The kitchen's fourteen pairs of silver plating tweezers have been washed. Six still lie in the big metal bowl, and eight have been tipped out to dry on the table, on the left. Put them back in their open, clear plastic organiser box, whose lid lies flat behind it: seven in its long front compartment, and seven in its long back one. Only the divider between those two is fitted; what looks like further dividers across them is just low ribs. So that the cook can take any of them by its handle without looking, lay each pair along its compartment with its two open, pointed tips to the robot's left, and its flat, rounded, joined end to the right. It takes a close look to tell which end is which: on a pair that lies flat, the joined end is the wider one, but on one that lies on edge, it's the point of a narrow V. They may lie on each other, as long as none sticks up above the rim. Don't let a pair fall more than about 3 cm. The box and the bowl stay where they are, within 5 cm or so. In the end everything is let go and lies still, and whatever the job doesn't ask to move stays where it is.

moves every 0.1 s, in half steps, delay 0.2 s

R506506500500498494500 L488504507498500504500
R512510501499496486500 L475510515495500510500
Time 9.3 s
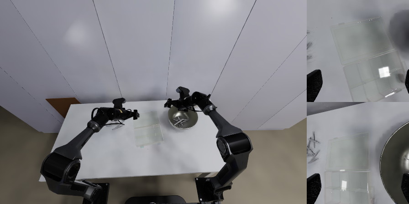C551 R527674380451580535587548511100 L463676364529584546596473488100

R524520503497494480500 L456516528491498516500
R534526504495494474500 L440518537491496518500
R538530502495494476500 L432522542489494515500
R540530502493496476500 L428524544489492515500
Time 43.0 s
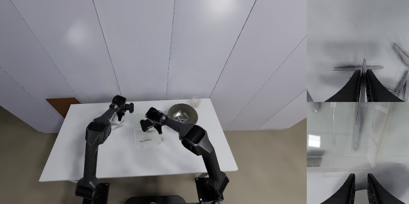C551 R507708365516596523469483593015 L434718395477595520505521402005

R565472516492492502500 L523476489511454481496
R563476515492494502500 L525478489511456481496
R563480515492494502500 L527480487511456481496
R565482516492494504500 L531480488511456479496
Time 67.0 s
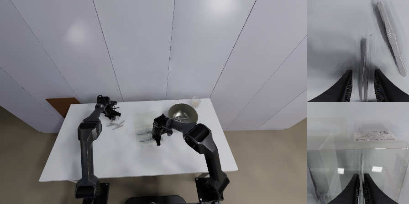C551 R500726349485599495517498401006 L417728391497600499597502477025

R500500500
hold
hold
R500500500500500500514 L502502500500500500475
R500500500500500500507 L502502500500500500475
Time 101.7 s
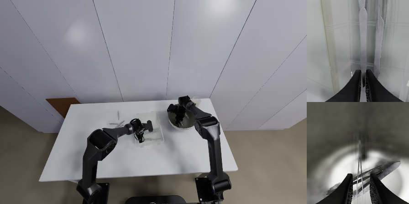C551 R544726384497600493545507589020 L472726362492594534517535408004

R500500500500500500480 L498500500500500500507
R502502500500500500493
R502502500500502500495
R502502500500502500495
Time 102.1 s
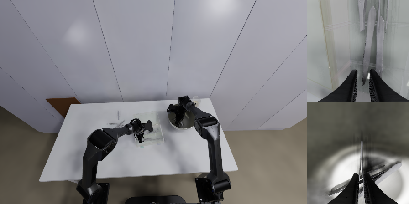C551 R544726383497600493545507589006 L472726362492594534517535408012

R502502500500500500495
hold
R504494500 L500486496
R504488500 L503472490
R502474500 L503446482
R502460502502500500495 L503426474
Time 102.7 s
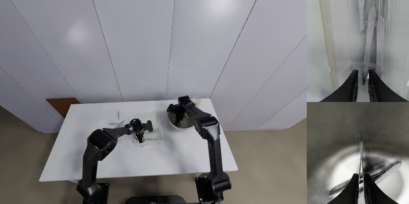C551 R544726383497600493545507589006 L472726362492594534517535408011

R502450502506514502495 L497434476496504502500
R502440504508528502495 L489448481496508502500
R500434502510542503495 L470462492494508504500
R498434498510548503495 L456466504492504504500
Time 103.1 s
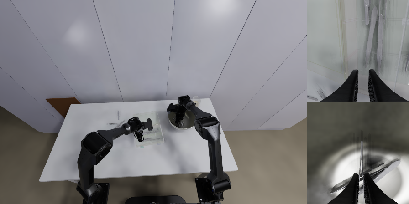C551 R544723384497600494548507588006 L472716360492593535516536408011

R494434494510550505495 L443474511490502505500
R490434491512548505495 L441478515490500505500
R485436489512548507495 L443478519490500503500
R481440489512546507495 L445478521490500501500
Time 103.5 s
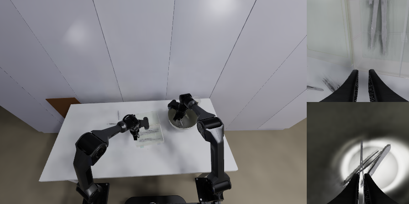C551 R543715383495600499569504573006 L465712361490594531511532406011

R477442487510546507495 L445480521490500501500
R475446485510544509495 L447484521490502501500
R473450483508544508495 L447488521488502499500
R471452480508542508495 L447492521488502499500
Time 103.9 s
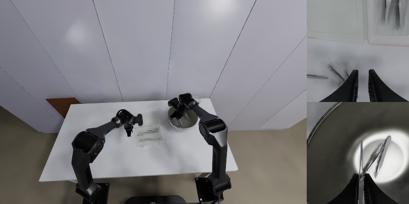C551 R539708380494600504585503553006 L455710365488596527511528405011

R469456480508542508495 L445498521486502499500
R467460478505540510495 L447500521486502499500
R465464478505540510495 L447502521486504497500
R465468476503540510495 L447502521486504495500
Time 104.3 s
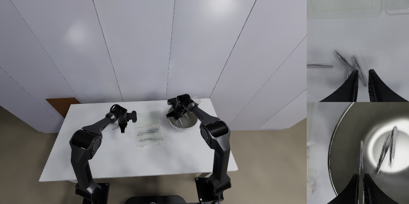C551 R534703376492599507595506532006 L445709369487597521510523403011

R463470476503540510495 L447502521488504493500
R463472474501540510495 L447504519488504493500
R463476474501540510495 L449506519488506493500
R461478474501538510495 L449508521488506493500
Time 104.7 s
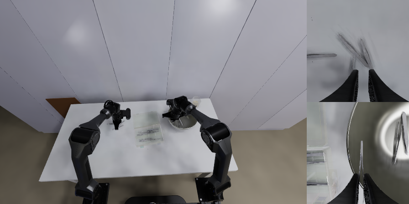C551 R528701371490599509599509511006 L434710374489598516509517402011

R461482476501538510495 L451510521488506491500
R461482476499538510495 L451512521489508489500
R463486476500540508495 L459516516489510489500
R463486474498540508495 L467518514487512489500
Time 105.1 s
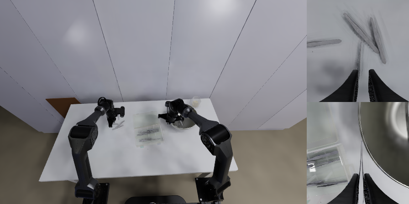C551 R522701366489599509599512489006 L425712378492599511507511401011

R463490474498538508495 L481518509489514489500
R465492476498538508495 L490516503489514489500
R465494478498538508495 L498510500493510490500
R465496478498538508495 L504506498494508492500
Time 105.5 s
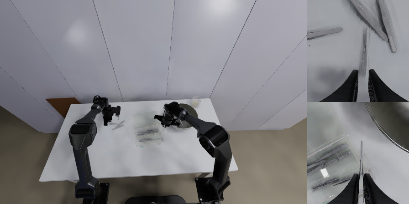C551 R515702361488599508594514468006 L418716381496600505501505400011

R465500476496538508495 L506500498496504494500
R467504476496540506495 L508498498496502496500
R467510476494540504495 L508496498
R467516476492540504495 L508496498
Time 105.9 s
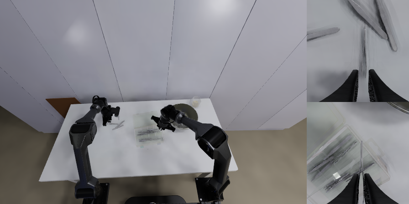C551 R509703357487599508584516449006 L417718381498600503497503400011

R469522478492540502495 L508496498
R471524480492540502495 L508496498
R473524483494540502495 L508496498
R479522489494536502495 L506496498
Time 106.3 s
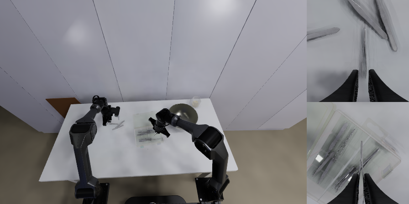C551 R504706352488599506571513431006 L417718381499600503497502400011

R484518493496530500495 L504498500
R490516495496528500495
R492512500496528500495
R494510502498526500495
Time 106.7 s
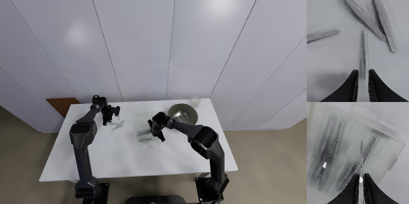C551 R500711349489599504556510418006 L418718381500600502498502400011

R496506504498522500495
R494504506500524502495
R496504508500526502495
R496502508500522502495
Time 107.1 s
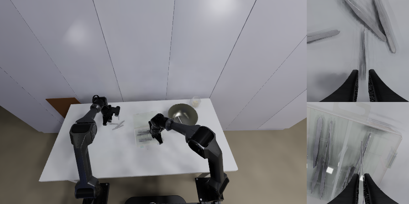C551 R499715347491600503544506410006 L418718381500600502497502400011

R498500508500516500495
R498496508502508500495
R498492508
R498490508
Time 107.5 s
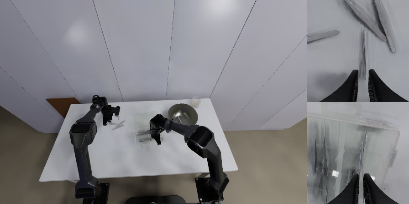C551 R499716347491600502533505406006 L418718381500600502497502400011

R500490508
R499490510
R499490510
R499490510
R500490508
R500490508
R500490508
R500490508
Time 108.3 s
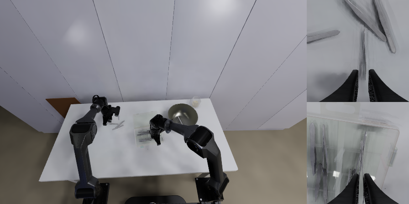C551 R499717347491600502532505406006 L418718381500600502497502400011

R500490508
R500490508
R500490508
R500492506
R502494504
R502496502
R502496500
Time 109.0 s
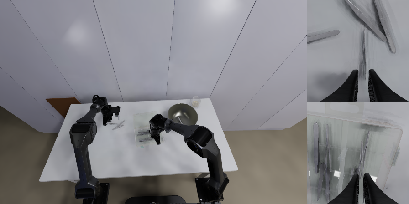C551 R499716348491600503533506406006 L418718381500600502497502400011

R502496500
R502496500
R502496500
R502496500
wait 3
R500504500 L498504500500500500515
R500510502 L498508500500500500515
R500516500 L498512500498500500508
R500520500 L496514500
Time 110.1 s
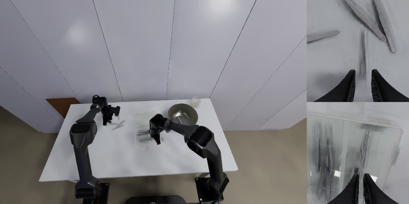C551 R498716348491599504533507406006 L418718381500600502497502400021

R502526500 L496516500
R504532498 L496516502
R504534498 L496516502
R506534498 L498518502
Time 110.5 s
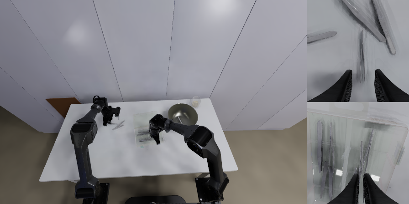C551 R498716349489599505533508406006 L418720380500600500497500400026

R506534498 L498518500
R506534498 L498520500
R506534498 L498520498
R506534498 L498520498
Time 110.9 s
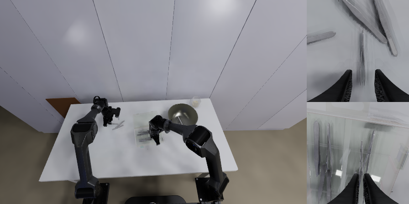C551 R497719349489599505533508406006 L418722380500600500497500400026

R508534498 L498518498
R508530498 L498520500
R508524498 L498520500
R508518496 L498522498
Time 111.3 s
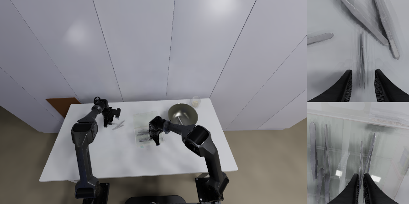C551 R497722349490599505532508406006 L418724380500600500497500400026

R508516496 L498520498
R508516496 L498520498
R506516496 L498520498
R508516496 L498520498
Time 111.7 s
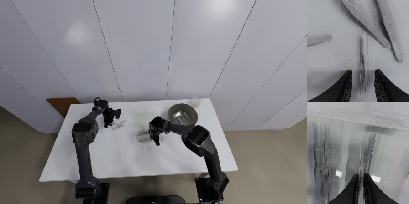C551 R497723350490599505532508406006 L418726380500600500497500400026

R506514496 L498520500
R506512498 L498518500
R504512498 L498518498
R504512498 L498516498
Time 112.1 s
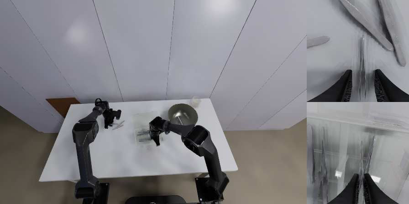C551 R498723349490599505532508406006 L418728380500600500497500400026

R500500500500500500495 L500500500
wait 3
R500502500500500500514 L500502502502500500474
R500502500500500500511 L500502502500500500474
R500502500500500500507 L500502500500500500489
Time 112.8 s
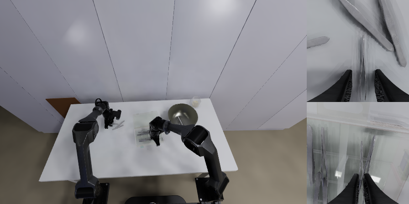C551 R498723349490599505532508406008 L418728380500600500497500400019

L500502500500500500495
L500502502500500500495
L500502500500500500495
R500490498 L500494502
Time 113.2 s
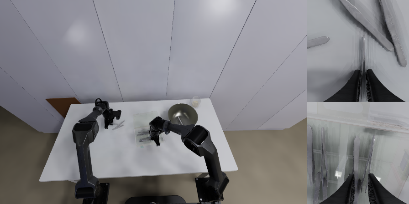C551 R498723349490599505532508406016 L418728380500600500497500400006

R502480498 L500488502
R502462496 L500474502
R500446496 L500460502
R508440498502488500500 L510450495502496500495
R514442503504476502500 L519444491506490500495
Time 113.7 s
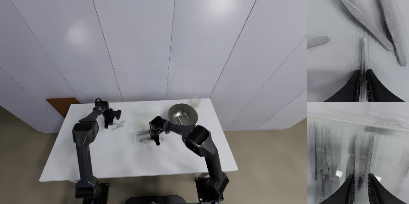C551 R498721350489599505532508406016 L418728380500600499497499400006

R529444512506466502500 L537450480504488500495
R545446520506464502500 L556458467502490500495
R557452523504464500500 L566468461500492500495
R559458521502466500500 L570472462500492500495
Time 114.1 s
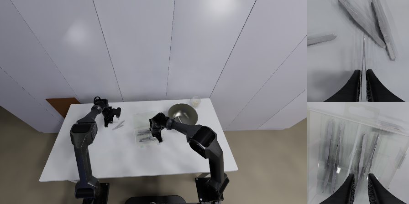C551 R500712352487599508543513411016 L421720379500600502501502400006

R561462519502466500500 L568476464502492500495
R561466521502466500500 L568478464502492500495
R561468523504468500500 L570480464502492500495
R561470523504468500500 L570480466502494500495
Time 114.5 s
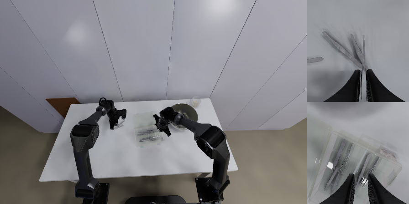C551 R510705357486599509559516421016 L432716372500600500505500400006

R561474523502468500500 L570482464502494500495
R561476523502468500500 L568484464504494500495
R561480525502468500500 L568486464504494500495
R561478529504468500500 L570486464
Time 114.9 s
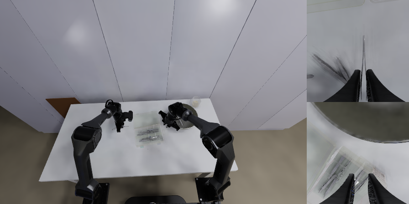C551 R521701363485598510572518433016 L444714366499600500507500400006

R560482533504468502500 L570488464
R558484535504468502500 L568490464
R558494533502468502500 L566492463504496498495
R556504533500466500500 L566492463
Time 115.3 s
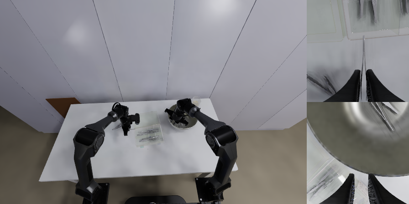C551 R532700368485598509582518446016 L455712359499600500509501400006

R553522529496466500500 L568494464
R549534529494464500500 L570494464
R537544522492462502500 L566498465
R525546515490464501500 L558500469504496498495
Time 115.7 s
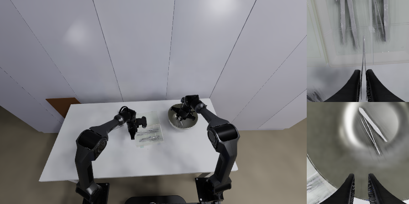C551 R542701375484598508591518462016 L467712353499600501510501401006

R514540509490470503500 L545502476
R506534504492470504500 L535504480502496500495
R500530502494472506500 L529506484502494500495
R498526500494472506500 L525508487
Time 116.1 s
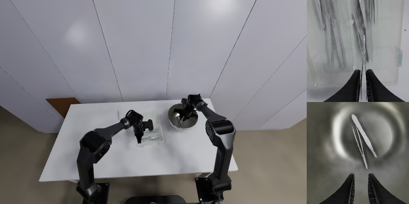C551 R547709378484599501596516479016 L476712348500600502511502401006

R496520500494476506500 L521510489500494500495
R496512498496484504500 L512508493
R494510498496486506500 L510510495
R494512498496484506500 L512512497500496502495
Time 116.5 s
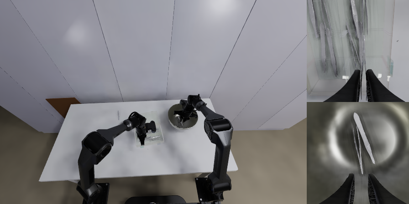C551 R548713378483599496598516492016 L480713346500600502514502401006

R494514500496480506500 L514514495500494502495
R494510498496486506500 L510510497
R494506498496490506500 L508506500502496500495
R494506498496490506500 L506506504502496500495
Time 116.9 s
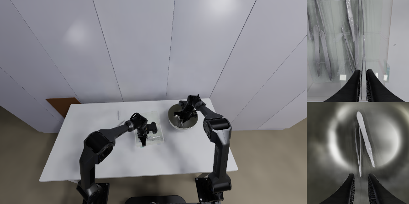C551 R548715378483598493599517501016 L481715344499600501516501401006

R494504498498492504500 L506504504
R494500498498496504500 L504502502
R494498498 L504500504
R494498498 L506500504
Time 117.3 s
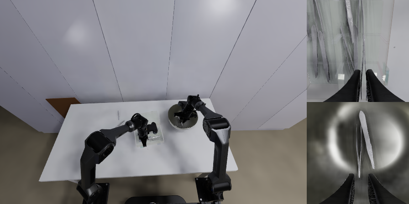C551 R548717378482598492598518505016 L481716344498600500518501402006

R494498498 L506500504
R494498498 L504500504
R496500498 L504498504
L506498504
L504498504
L504498504
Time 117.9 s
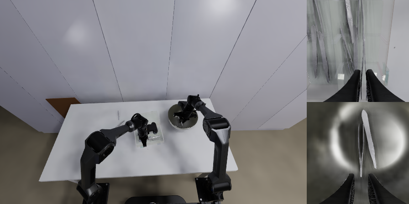C551 R547716378481598491598519506016 L481716344498600500518501402006

L504498504
L504498504
L504498504
L504498504
L504498504
L502500504
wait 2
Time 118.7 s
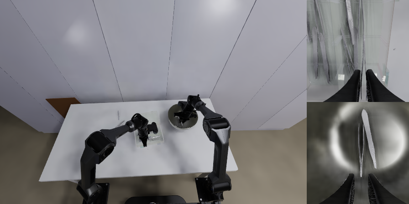C551 R547716378481598491598520506016 L482716344499600501519501402006

hold
R498504500 L498506500
R498510498 L498512502
R496514496 L498516502
R496518496 L496520498
R496522494500498500500 L494520496
R494522496 L490520493
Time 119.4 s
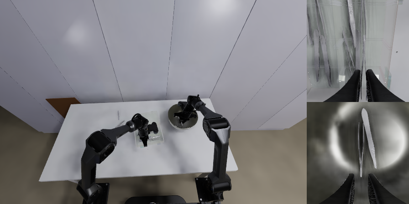C551 R547717377481598490598520505016 L483717345499600502519502402006

R494522498 L490522493
R492520498 L490522493
R492518498 L490520495
R492518498 L492520496
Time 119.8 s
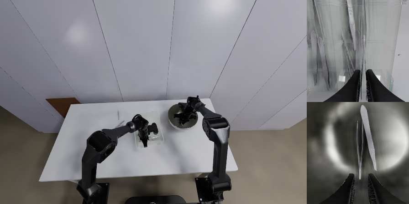C551 R547720376481598490598520506016 L482720345500600502519502402006

R492520498 L492522496
R492518498 L490520495
R492518498 L490522493
R492518498 L490522495
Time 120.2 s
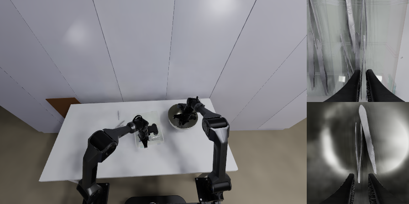C551 R547722376481598490598520505016 L483722345500600502519502402006

R492516498 L490520495
R490516497 L490516495
R490516495 L490510495
R490518495 L490508495
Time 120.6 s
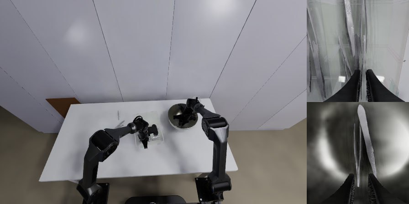C551 R547724376481598490598520505016 L482724345500600502519502402006

R490520495 L490506495
R490520497 L490506493
R490520497 L490506493
R490518497 L490506495
